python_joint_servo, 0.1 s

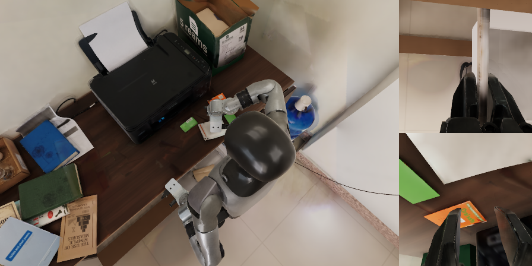R joints -76 -52 89 -15 -32 24 71, 296 -139 43, 33 -23 -92, 56 83 0, 33. L joints 35 24 -6 -35 -43 46 25, 108 171 -65, 46 -2 -89, 14 -99 9, 6. Camera -69 200 896, 34 -25 -91, -58 -81 0
right.servo_j([-1.332, -0.914, 1.555, -0.262, -0.550, 0.417, 1.232])
right.gripper.move(0.033)
left.servo_j([0.602, 0.412, -0.107, -0.606, -0.748, 0.808, 0.440])
left.gripper.move(0.006)

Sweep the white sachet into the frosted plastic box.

right.servo_j([-1.331, -0.913, 1.556, -0.262, -0.553, 0.419, 1.232])
right.gripper.move(0.032)
left.gripper.move(0.000)
